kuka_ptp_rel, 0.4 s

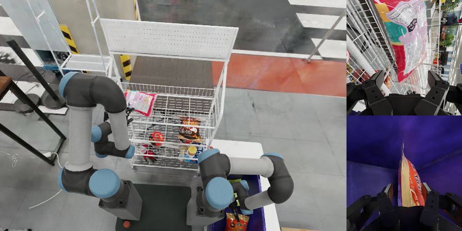R joints -260 19 82 -40 137 174, 10 -568 348, -66 -45 -60, -71 13 69, 50. L joints -186 -47 150 -257 -113 -79, 451 240 985, 78 -48 -40, 34 -21 91, 75. Camera -196 -40 1943, 57 2 -82, 8 -100 3

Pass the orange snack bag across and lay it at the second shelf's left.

R: PTP_REL {A1 0.11, A2 0.12, A3 -0.34, A4 0.32, A5 0.07, A6 0.13}
R: GRIP(49.2)
L: GRIP(74.9)
